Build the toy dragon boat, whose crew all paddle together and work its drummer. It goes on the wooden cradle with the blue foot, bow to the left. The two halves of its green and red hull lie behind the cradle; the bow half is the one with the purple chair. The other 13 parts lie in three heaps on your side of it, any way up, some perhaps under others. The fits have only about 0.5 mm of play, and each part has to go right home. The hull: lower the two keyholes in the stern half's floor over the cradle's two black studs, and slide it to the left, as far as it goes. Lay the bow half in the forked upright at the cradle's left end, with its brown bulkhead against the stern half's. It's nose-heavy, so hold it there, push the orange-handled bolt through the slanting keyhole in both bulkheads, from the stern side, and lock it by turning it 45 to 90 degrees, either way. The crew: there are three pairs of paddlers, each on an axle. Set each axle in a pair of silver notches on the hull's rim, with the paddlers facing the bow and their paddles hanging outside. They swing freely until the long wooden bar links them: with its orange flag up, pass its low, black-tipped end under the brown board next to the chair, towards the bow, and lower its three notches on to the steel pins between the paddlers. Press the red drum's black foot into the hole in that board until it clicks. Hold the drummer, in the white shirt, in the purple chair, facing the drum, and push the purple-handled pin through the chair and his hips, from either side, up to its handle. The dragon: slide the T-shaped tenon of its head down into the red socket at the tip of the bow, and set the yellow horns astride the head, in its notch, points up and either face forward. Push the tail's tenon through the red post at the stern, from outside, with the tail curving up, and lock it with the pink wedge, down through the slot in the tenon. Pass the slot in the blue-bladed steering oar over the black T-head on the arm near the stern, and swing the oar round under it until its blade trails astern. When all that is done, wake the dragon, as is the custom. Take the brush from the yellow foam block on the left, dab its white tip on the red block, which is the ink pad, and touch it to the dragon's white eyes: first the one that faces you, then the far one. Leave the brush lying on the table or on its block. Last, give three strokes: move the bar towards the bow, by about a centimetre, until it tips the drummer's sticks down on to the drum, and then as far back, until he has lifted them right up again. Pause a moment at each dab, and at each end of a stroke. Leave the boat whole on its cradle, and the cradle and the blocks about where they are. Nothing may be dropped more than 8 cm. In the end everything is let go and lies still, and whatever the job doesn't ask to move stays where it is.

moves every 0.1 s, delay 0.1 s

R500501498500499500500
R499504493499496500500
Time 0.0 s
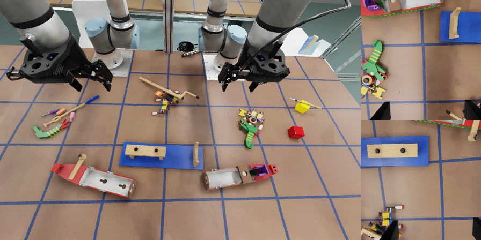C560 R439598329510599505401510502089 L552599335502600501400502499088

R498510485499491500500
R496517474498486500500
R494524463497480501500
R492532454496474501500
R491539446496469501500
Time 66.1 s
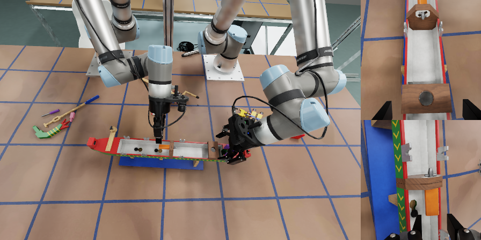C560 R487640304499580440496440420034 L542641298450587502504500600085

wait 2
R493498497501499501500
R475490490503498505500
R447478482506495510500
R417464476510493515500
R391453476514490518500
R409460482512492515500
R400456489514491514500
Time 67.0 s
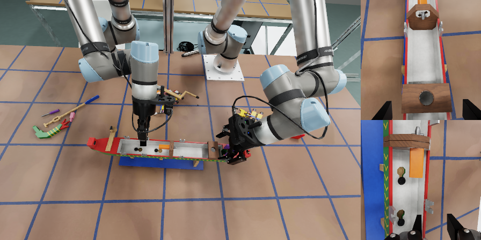C560 R467632298492584447509448415034 L542641298450587502504500600085

R400455497514491513500
R403456503514491512500
R419462506512492509500
R444473506508494506500
R466483505505496503500
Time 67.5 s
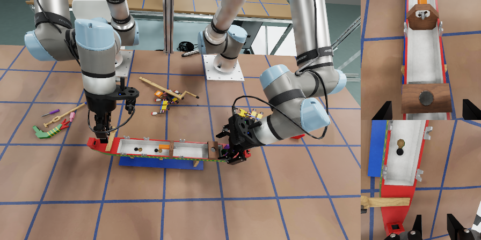C560 R440620298485590458522461410034 L542641299450587502504500600085

R482491503503498502500
R491495501
R496497500
R498498500
R499498500
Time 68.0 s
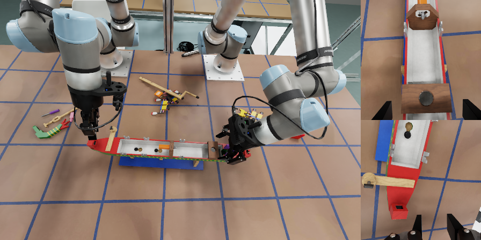C560 R436618299485590460524464410034 L542642299450587502504500600085

hold
hold
R497502500
R486507501502498501500
R470515502505496502500
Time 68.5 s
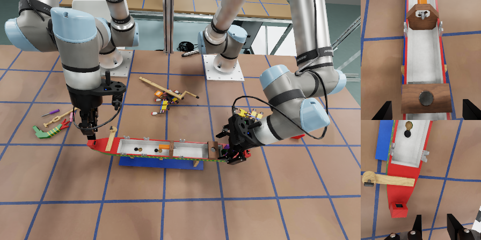C560 R435618299484590460524464410034 L542642299450587502504500600085

R451525506508494504500
R432535510511492505500
R415544517515490505500
R402550524517488505500
R392555533519486504500
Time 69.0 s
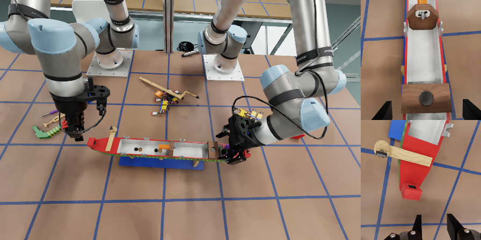C560 R416626301483593468533475409034 L542642299450587502504500600085

R387559543521484502500
R413546537516487501500
R414547544516486499500
R416547551516486497500
R413550559516484495500
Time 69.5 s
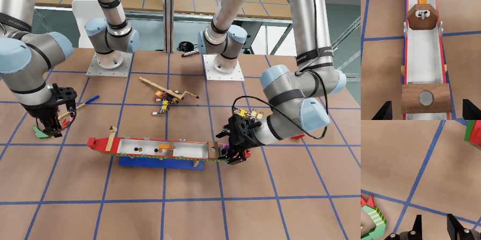C560 R386641312484597484546493412034 L542642299450587502504500600085

R414551567516484493500
R420549570514484491500
R430545570512485490500
R441540566510486489500
R453534559508488490500
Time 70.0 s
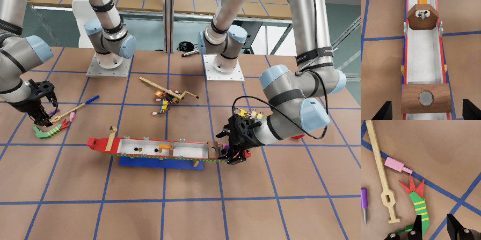C560 R362655332494600497560501420034 L542642299450587502504500600085

R465527549506490491500
R476520537504493493500
R486513524502495496500
R493508514501497497500
R498505508
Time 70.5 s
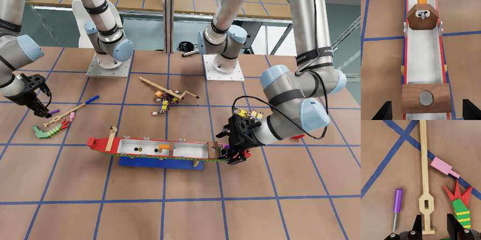C560 R353662344501600502567501425034 L542642299450587502504500600085

R500503504
R501502502
R501502501
hold
hold
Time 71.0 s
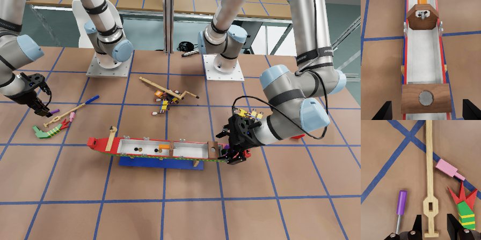C560 R353662345502600502567500426034 L542642299450587502504500600085

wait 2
R500506500
R500512500
R500518500
R499522500
R499523500499500499500
R499523500
R499521500
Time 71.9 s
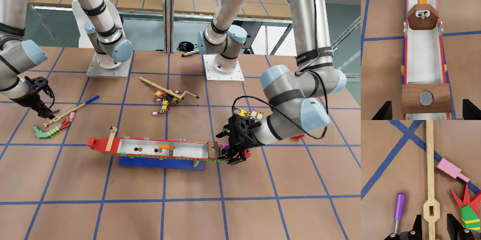C560 R353668345502600501567499426034 L542642299450587502504500600085

R500519500
R500518500
R500517500
R500515501
R500513501
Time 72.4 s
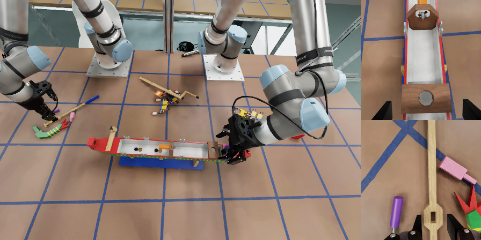C560 R353673345503600501567499426034 L542642299450587502504500600085

R500510501
R500507500
R500504500
R500503500500500500467
R500501500500500500467
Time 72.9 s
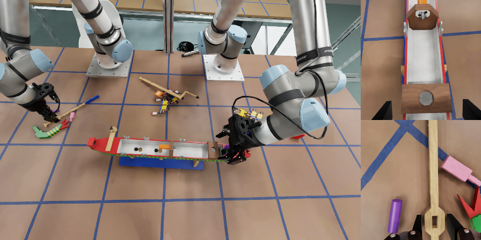C560 R353676345503600501567499426034 L542642299450587502504500600085

R500501500500500500467
hold
R500500500500500500475
R500500500500500500475
R500500500500500500475
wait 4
R500498500
R500496500
R500490500
R500484500
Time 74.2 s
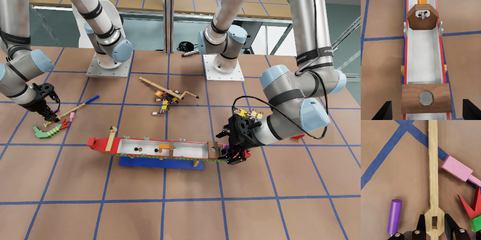C560 R353676345503600501567499426026 L542642299450587502504500600085

R499478499
R499478499
R499483499
R499488499
R499493499
